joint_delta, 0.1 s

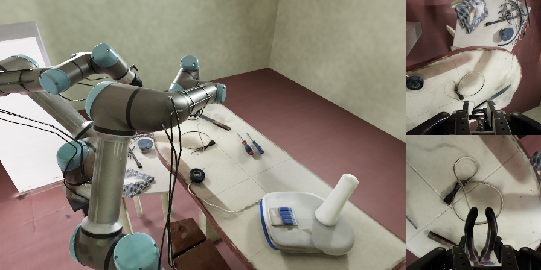R joints 119 -60 78 -127 -85 -13, 590 243 205, 24 24 -94, -69 72 1, 45. L joints 31 -137 124 -88 -58 -33, 344 232 344, 53 14 -84, 28 90 33, 32. Camera -110 -687 914, 51 62 -60, 78 -63 0

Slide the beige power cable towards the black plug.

R380426603517609209459 L456666546394587693501
